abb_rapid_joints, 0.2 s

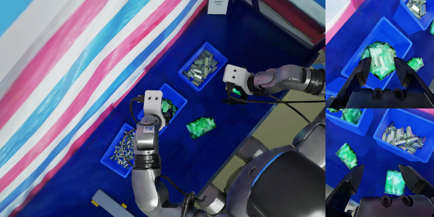R joints -4 -67 3 -32 77 56 -5, 218 -177 72, 43 34 -84, 48 -87 -11, 77. L joints -75 36 -55 19 -68 68 -8, 316 16 60, 13 -48 -87, -75 -62 23, 49. Camera 236 95 890, 10 -10 -99, -72 -70 0
T_ROB_R: MoveAbsJ [-4.3,-67.4,3.3,-32.4,76.6,55.5,-5.5], vmax, fine, tool0;
T_ROB_R: g_MoveTo 77.3;
T_ROB_L: MoveAbsJ [-74.5,36.0,-55.1,18.6,-68.4,67.7,-8.1], vmax, fine, tool0;
T_ROB_L: g_MoveTo 48.6;

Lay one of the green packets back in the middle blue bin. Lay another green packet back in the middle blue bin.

T_ROB_R: MoveAbsJ [13.6,-71.7,-8.6,-30.4,66.0,42.9,11.6], vmax, fine, tool0;
T_ROB_R: g_MoveTo 77.8;
T_ROB_L: MoveAbsJ [-74.3,32.5,-59.2,24.6,-63.5,63.2,-12.0], vmax, fine, tool0;
T_ROB_L: g_MoveTo 11.2;
